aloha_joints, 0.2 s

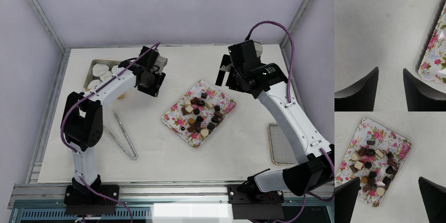R joints 22 79 86 -57 20 31, 327 -216 258, 68 -9 -72, -24 -96 -10, 87. L joints -28 113 92 -40 3 -2, 399 80 97, 40 -26 -88, -47 -88 4, 36. Camera -171 0 948, 49 2 -87, 0 -100 -2
[-0.497, 1.967, 1.602, -0.704, 0.044, -0.034, 0.41, 0.390, 1.379, 1.493, -0.993, 0.356, 0.549, 1.00]

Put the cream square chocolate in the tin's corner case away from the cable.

[-0.675, 1.998, 1.681, -0.658, -0.069, -0.133, 0.40, 0.390, 1.379, 1.493, -0.993, 0.356, 0.549, 1.00]
